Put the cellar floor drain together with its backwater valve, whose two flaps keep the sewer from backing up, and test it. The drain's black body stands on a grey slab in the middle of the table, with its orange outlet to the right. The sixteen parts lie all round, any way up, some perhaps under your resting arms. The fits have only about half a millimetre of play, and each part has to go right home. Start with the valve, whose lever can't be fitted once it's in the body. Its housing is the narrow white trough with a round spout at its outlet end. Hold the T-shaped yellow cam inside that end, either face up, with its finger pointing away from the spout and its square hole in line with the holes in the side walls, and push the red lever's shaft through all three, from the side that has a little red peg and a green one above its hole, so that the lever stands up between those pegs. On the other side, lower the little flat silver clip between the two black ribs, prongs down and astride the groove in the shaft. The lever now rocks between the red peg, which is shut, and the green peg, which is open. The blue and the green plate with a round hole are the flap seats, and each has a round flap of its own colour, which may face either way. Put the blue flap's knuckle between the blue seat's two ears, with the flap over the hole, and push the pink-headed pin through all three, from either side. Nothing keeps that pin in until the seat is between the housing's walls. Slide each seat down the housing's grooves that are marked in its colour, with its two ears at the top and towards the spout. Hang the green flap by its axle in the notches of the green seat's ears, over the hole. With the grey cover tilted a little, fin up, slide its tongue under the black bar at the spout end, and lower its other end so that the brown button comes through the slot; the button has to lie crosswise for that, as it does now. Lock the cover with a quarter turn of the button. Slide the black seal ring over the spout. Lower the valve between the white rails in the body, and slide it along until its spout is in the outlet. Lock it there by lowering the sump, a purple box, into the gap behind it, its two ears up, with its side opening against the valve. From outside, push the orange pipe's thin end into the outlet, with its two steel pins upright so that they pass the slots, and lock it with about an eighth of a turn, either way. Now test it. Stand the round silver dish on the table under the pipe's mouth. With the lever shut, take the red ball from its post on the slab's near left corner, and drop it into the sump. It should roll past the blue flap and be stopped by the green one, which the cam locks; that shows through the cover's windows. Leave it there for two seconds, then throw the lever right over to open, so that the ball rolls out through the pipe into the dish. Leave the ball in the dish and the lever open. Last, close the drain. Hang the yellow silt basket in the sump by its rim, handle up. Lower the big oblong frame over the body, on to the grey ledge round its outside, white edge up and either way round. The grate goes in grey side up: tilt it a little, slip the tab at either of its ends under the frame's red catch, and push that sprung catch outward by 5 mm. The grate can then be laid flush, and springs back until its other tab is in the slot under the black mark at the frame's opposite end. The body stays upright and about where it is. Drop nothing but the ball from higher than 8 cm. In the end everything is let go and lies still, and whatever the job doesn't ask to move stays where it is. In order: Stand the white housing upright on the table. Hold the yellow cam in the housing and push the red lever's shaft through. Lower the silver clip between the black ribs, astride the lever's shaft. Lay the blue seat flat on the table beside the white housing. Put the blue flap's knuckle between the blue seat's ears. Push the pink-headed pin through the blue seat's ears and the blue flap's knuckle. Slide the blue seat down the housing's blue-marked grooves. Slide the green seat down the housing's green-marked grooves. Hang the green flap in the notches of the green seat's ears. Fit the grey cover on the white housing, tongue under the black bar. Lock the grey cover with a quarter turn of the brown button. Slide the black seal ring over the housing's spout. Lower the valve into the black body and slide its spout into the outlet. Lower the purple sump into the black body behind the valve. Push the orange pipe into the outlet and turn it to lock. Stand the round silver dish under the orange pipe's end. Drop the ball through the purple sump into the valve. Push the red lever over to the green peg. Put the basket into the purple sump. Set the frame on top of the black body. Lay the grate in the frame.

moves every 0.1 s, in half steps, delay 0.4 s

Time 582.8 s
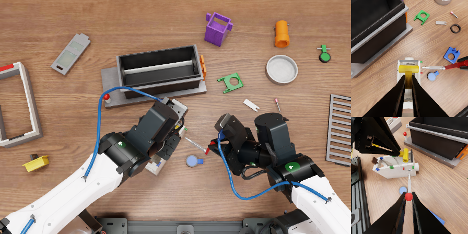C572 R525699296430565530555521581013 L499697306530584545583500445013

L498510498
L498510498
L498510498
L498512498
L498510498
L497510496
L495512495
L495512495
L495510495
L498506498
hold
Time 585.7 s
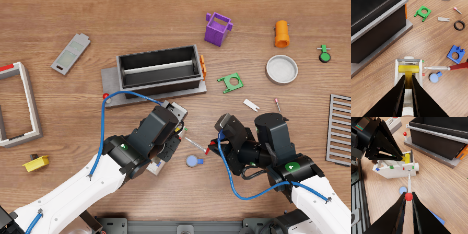C572 R525699296430565530555521581013 L499701305530584545583500445013

L500514502
L500512500
L500514500
L500514502
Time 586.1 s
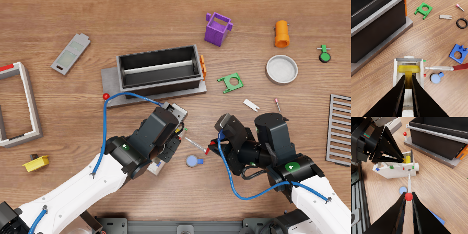C572 R525699296430565530555521581013 L499704305530584545583500445013

L500512500
L498508498
hold
hold
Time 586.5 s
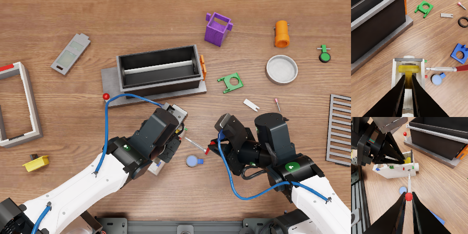C572 R525699296430565530555521581013 L500706306530584545583500445013

hold
L500500502
L502498502502500500490
L502498502
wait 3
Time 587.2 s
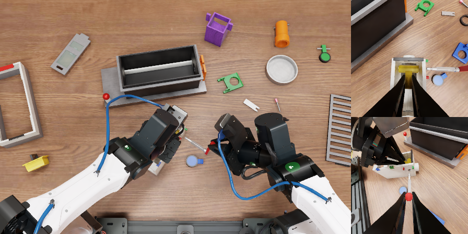C572 R525699296430565530555521581013 L499707306530584545583500445013

L500496500500500502490
L500496502501502504490
L500496502
L502494502
L502494502
L502494502
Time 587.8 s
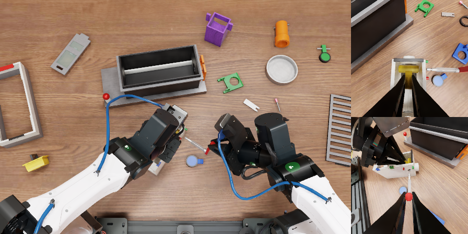C572 R525699296430565530555521581013 L500707306530584546584500445013

L502494502
L503492504
L505490505
L505490507
L505490507
L503492504
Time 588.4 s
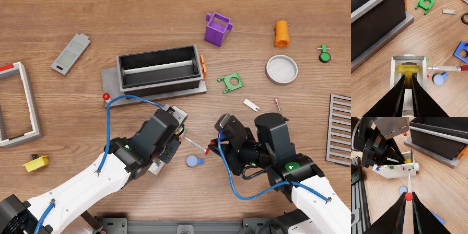C572 R525699296430565530555521581013 L499708305529585545583501445013

L502496502
hold
hold
R497498505
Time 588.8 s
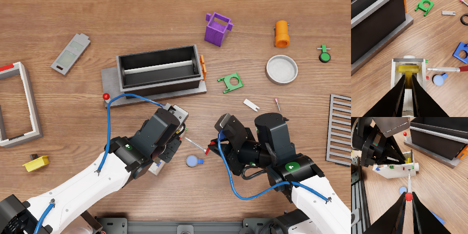C572 R525699296430565530555521581013 L499707306529584546583502444013

R496496509
R494496511500498502490
R494494511
R496490511
R496488509
R496486509
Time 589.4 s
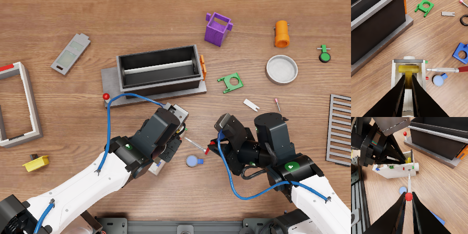C572 R525699297430565530554521581013 L500706306529584546583502444013

R496486509
R496486509
R496486509
R496486509
R497490507
R499494504
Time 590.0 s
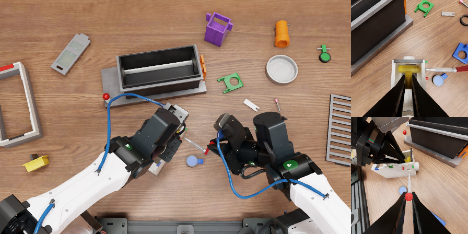C572 R525700297430566529554522581013 L500706306529584546583502444013

hold
hold
hold
hold
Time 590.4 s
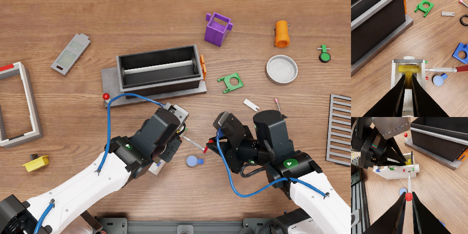C572 R524698297429564529553522582013 L500706306529584546583502444013

R496500503
R491500506
R489500508
R493502505
R496502501
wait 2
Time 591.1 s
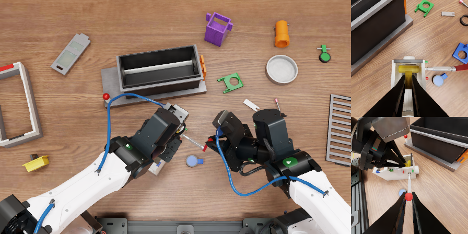C572 R524698299429564529553521582013 L500706306529584546583502444013

hold
hold
hold
hold
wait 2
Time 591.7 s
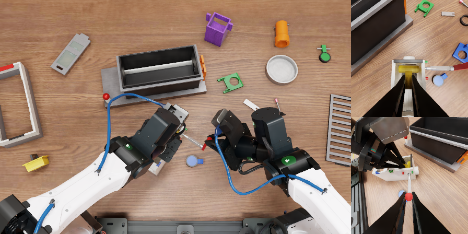C572 R523698299429564529553521582013 L500706306529584546583502444013

hold
hold
hold
hold
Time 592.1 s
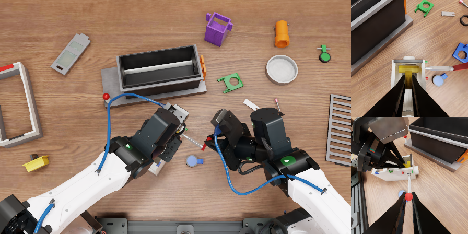C572 R523698299429564530554521582013 L500706306529584546583502444013

hold
hold
R494500501
R489500504
R491500504
R496502503
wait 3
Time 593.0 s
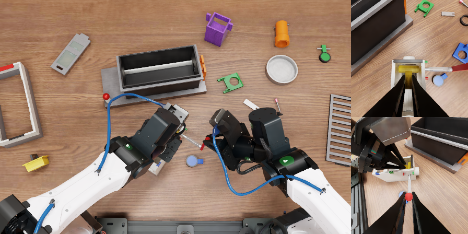C572 R522698299429564529553521582013 L500706306529584546583502444013

hold
R497504505500498500490
R491504508
R491502506
R496502503
hold
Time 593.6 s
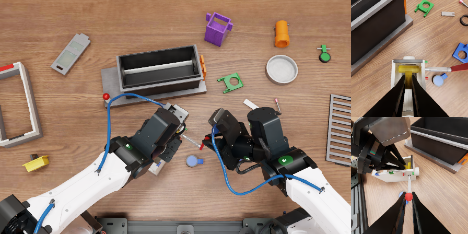C572 R521698300429564530553521582013 L500706306529584546583502444013

hold
hold
R496502503
R491502506
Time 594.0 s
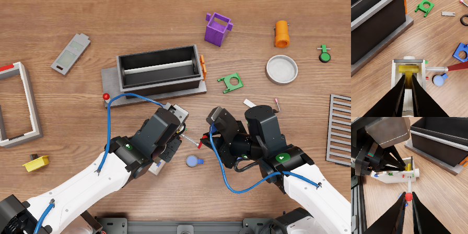C572 R520698300429564529553521582013 L499706306529584546583502444013

R489502506
R489502508
R487502506
R487502508
R489502508
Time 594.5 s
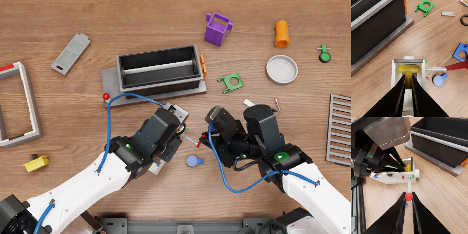C572 R519698301429564529552521583013 L499706306529584546583502444013

R489502506
R487502506
R487502508
R493502505
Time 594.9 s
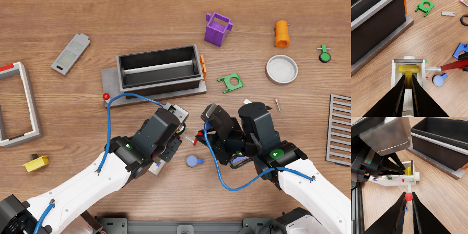C572 R517698303429564529552521583013 L499706306529584546583502444013

R498502502
hold
hold
L500500500502500500514
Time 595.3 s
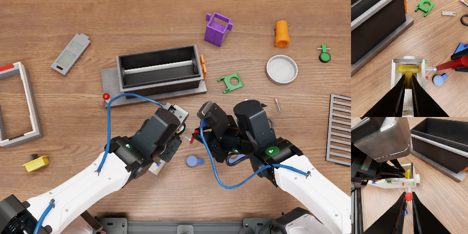C572 R515698304429564529552521583013 L499706306529584546583502444013

L500500500502500500509
L500500500500500500506
hold
hold
hold
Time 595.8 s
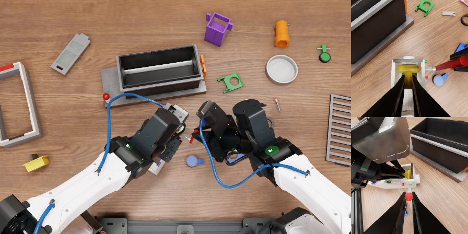C572 R515698304429564529553521582013 L499706306529584546583502444018

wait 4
L501486506504498497500
L506472513507498493500
L509448517509498492500
L514428520510498490500
L484440525503492493500
L454466527495486497500
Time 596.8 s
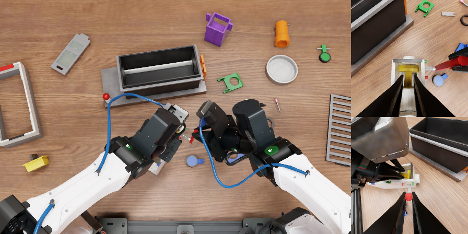C572 R515698304429564529553521582013 L500706306529584546583502444021

L447490530486490490500
L457498532482502481500
L471498532481510473500
L478502526478516471500
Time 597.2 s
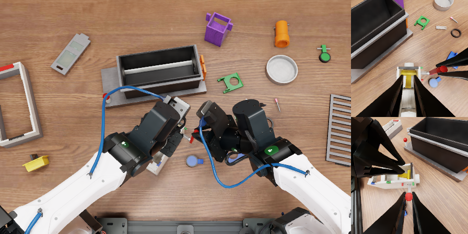C572 R515698304429564529553521582013 L500697309531581550584501446021

L494506509482518479500
L508516497489518484500
L515524491494516489500
L509526492495510493500
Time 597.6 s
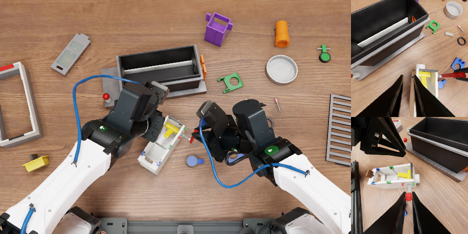C572 R515698304429564529553521582013 L491696316534582547588491453021

L501536486491506498500
L497542482492504499500
L497546482492504501500
L496548480490504502500
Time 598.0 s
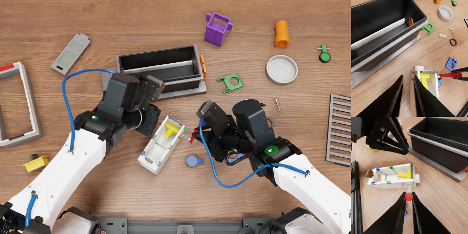C572 R515698304429564529553521582013 L491697318545580540583480448021

L494542481491504504500
L500538478490504502500
L504536475492506501500
L502536477492504501500
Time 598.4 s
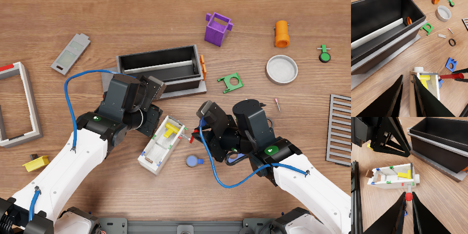C572 R515698304429564529553521582013 L492699319546579540582479447021

L502534475490504502500
L500530478490504502500
L498528480490504502500
L498528480490504502500
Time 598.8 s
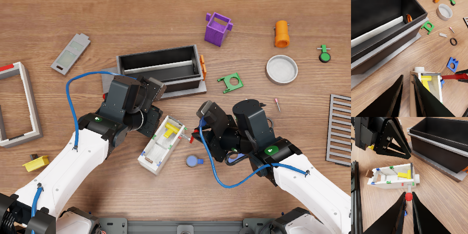C572 R515698304429564529553521582013 L492701319547579540582478447021

L498528480490504502500
L499524482492502501500
L500514488
L501506494
hold
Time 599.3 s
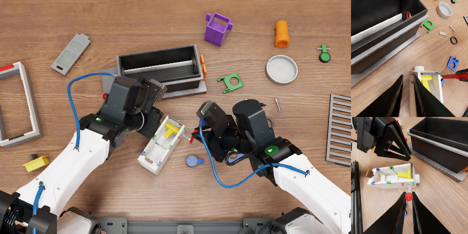C572 R515698304429564529553521582013 L492702318547580538582478447021

hold
hold
hold
hold
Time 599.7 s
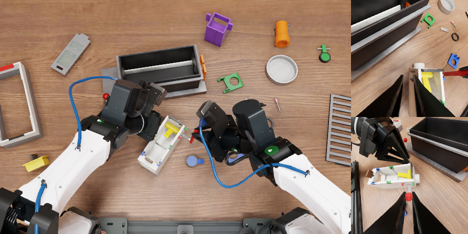C572 R515698304429564529553521582013 L492704316547581536581477447021

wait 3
R494500503500498500490
R489498508500496500490
R486498511
R484500511
R487500506
R487500508
R488500510
R488500510
R493500505502504500490
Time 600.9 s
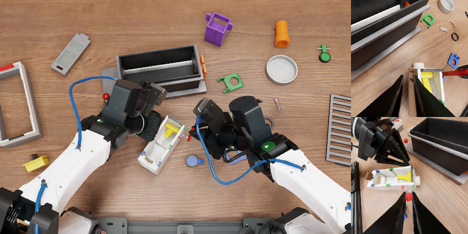C572 R513698305429565528552521583013 L492704316547581536581477447021

R496500503
hold
hold
hold
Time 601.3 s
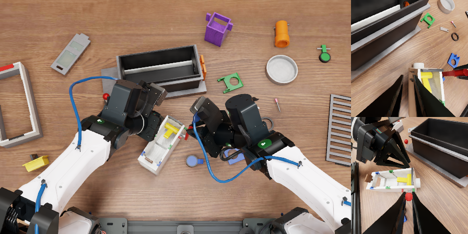C572 R511698306429565528551521583013 L492704316547581536581477447021

hold
hold
hold
hold
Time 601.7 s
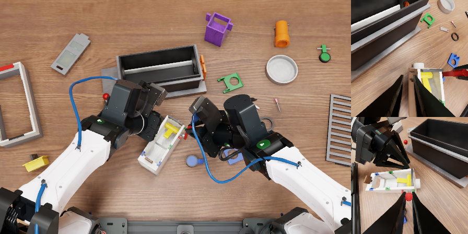C572 R511698307429565528552521583013 L492704316547581536581477447021

hold
hold
R498502500
R494502503 L502500498
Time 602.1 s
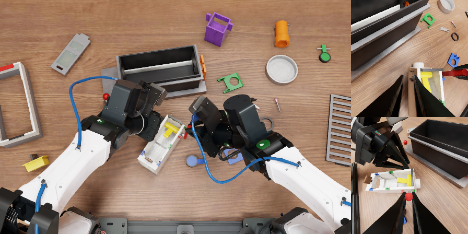C572 R511698307429565529553520583013 L492704316547581536581477447021

R493502505
R491502508 L504500497
R489502508 L504500497
R487500508 L504500497
R485500509 L504500497
R486498511 L506498497
R484498511498498500490 L508498497
